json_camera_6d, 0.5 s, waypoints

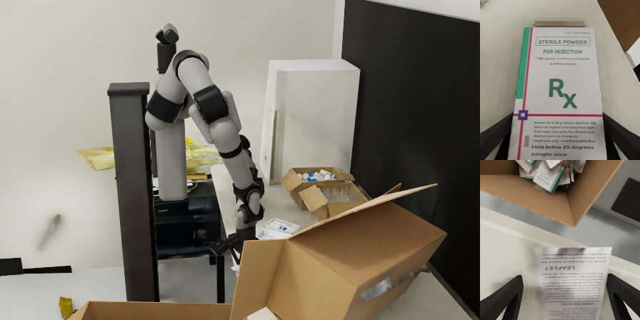R 17 314 1623, 0 94 34, -52 -29 81, 71. L 27 157 2035, -10 88 -46, -99 -5 12, 69. Camera 866, 0 -94 -34
{"right": {"position": [0.017, 0.314, 1.623], "rotation": [-0.855, 0.180, -0.486, -0.518, -0.288, 0.805], "gripper": 0.071}, "left": {"position": [0.027, 0.157, 2.035], "rotation": [-0.085, -0.469, -0.879, -0.991, -0.052, 0.123], "gripper": 0.069}}

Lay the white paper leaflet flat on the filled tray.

{"right": {"position": [0.017, 0.316, 1.624], "rotation": [-0.855, 0.180, -0.487, -0.519, -0.295, 0.802], "gripper": 0.066}, "left": {"position": [0.027, 0.157, 2.035], "rotation": [-0.085, -0.469, -0.879, -0.991, -0.051, 0.123], "gripper": 0.067}}
